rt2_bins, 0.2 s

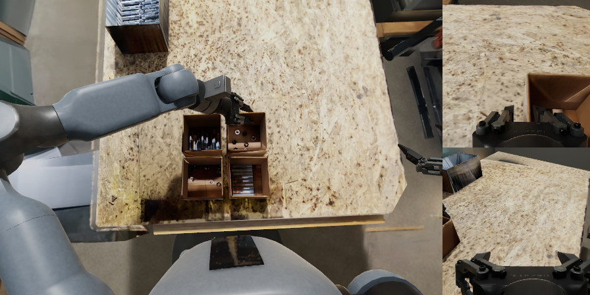R 295 -458 260, 75 29 -60, 37 -93 1, 103. L 437 -110 75, -4 -66 -75, -100 5 0, 31. Camera 171 10 861, 22 -2 -98, -10 -100 0

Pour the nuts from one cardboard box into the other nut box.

0 128 128 128 128 128 128 0 127 128 128 128 128 128 252
